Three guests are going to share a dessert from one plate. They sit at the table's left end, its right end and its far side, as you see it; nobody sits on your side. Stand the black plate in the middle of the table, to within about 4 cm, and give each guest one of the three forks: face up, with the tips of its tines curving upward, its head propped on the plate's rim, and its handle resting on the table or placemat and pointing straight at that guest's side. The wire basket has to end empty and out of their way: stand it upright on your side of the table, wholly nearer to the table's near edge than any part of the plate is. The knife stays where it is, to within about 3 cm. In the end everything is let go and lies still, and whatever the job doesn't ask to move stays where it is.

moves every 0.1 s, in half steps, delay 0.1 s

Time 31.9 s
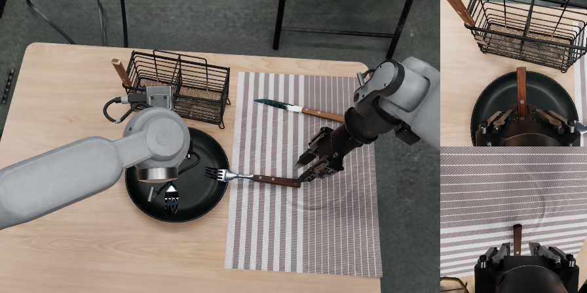C565 R538749345447583484498480402031e604636288 L477744355499593537600498508014e401656284

R473450519506500508500 L484504495500480498490
R447458520507500512500 L480504497500476498490e500492502
R437460521509500512500 L478506497500476498490e500490502
R435460523509500512500 L474502501502476500490
R431460523509500514500 L474504499502474498490
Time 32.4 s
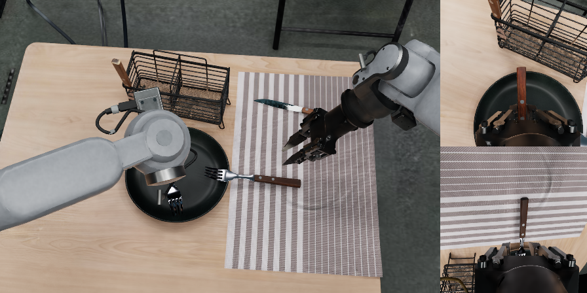C565 R530738351441580490498486401031e605632287 L473744355493593537596496528014e401656284

R433462523509500514500 L476504497500474498490
R435462521509502514500 L474506495500474498490
R433464521511504515500 L474504499500474498490e498488504
R433464519511504517500 L474506497498474498490e498482506
R433464517509504516505 L468502502500476500490
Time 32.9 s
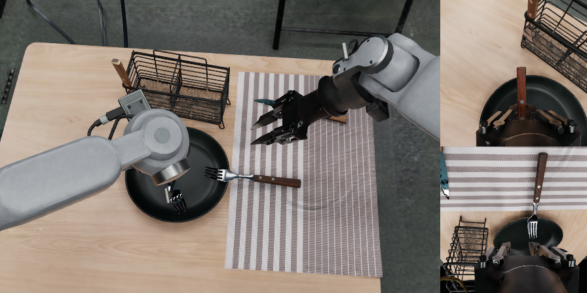C565 R514729357431573499497495400031e604632288 L468744354488593535587493549014e401656284

R433466519511506517505 L468504501500474500490
R433466519511506517500 L470504497500474498490
R433466517511506517500 L470504497500474498490e494486500
R433466521511508519500e498524500 L466506496498474498490e494482502
R431466519511508519500e496528500 L462502500500476500490
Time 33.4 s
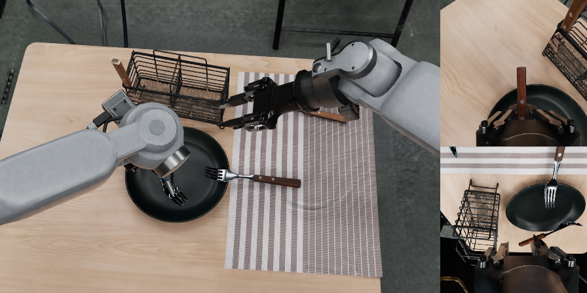C565 R497719365421560513489506401036e603635289 L461745353482593531572491569014e400654284

R433470519511510517505 L460504500500474498490
R431468519509510518505 L462506496496474498490
R431470517509510518500 L460506494496474498490
R433474521509514516500 L460504496496474498490
R429472519507516518500 L458506494494472498490e490494494
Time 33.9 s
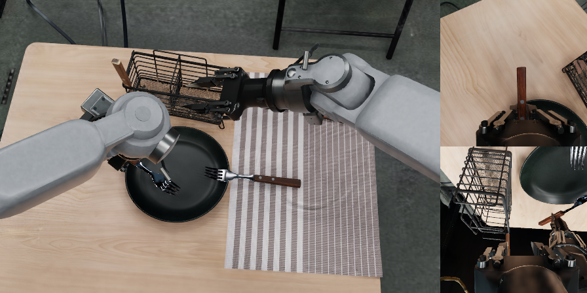C565 R481713372416546528476514404041e600642290 L452745353478594525554491583014e399653283

R431474517507514518500 L460504496496474496490
R433478517505514518500 L454502498496472496490
R433478521505516518500 L450502498492468494490
R451484512503512512500 L464504498494476496490
R466488508502508508500 L460504498494474494490
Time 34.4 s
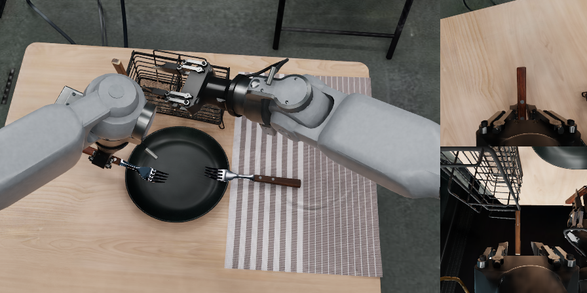C565 R465708377415532542461515409041e594649291 L443745353477596515533493594014e397653281

R467486514504510510500 L456506492490470490490
R474490507502506508500e486522499 L446510497490466492490e491524482
R490498500 L452516498490468492490e497532484
R500496502 L472530495492480494490
L484534497496490498490
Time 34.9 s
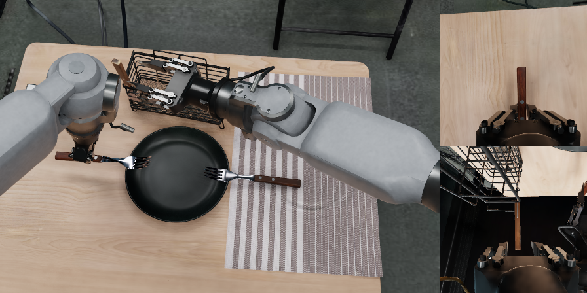C565 R461706379415527546456514411041e591652292 L434747352483599503509498600014e395657278

L494534496
L494528496e506530492
L494520496498498500490e506528492
L498518494
L496516496
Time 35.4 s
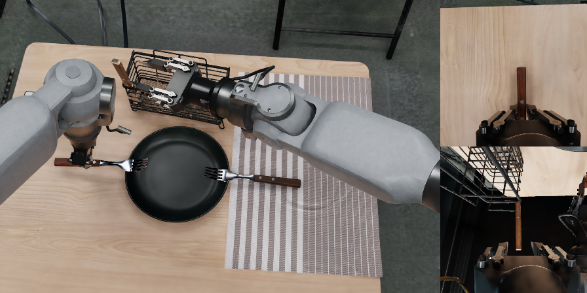C565 R461706379415527546456514411041e591652292 L433753352484599502508499600014e396661277

L496518496
L498518496
L498518498
L496514498e506520494
L496508496498498500518e502516494
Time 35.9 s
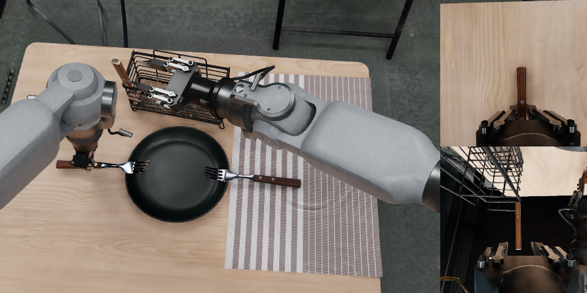C565 R461706379415527546456514411041e591652292 L433756352483599502508499600014e397663277

L500506494498498498518
L498504496498500500515
L496504496500500500505
L496504496
L496504496
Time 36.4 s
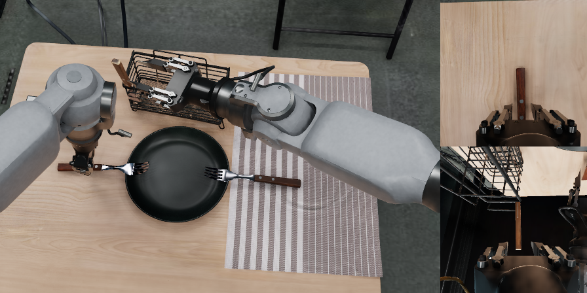C565 R461706379415527546456514411041e591652292 L433756351484599502507499600031e397665276

hold
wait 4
R488506507
R475512515
R465516520498500498495
R465518524498502498495
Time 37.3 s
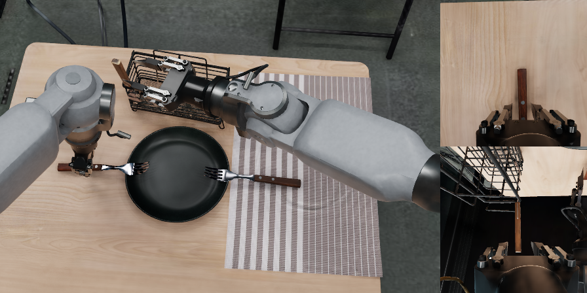C565 R457708381415528545457514411040e587653293 L433757351484599502507499600031e397665276

R471514523498502498495
R477514517
R489508514500502500464
R498504506500502500465
R502502502500500500478
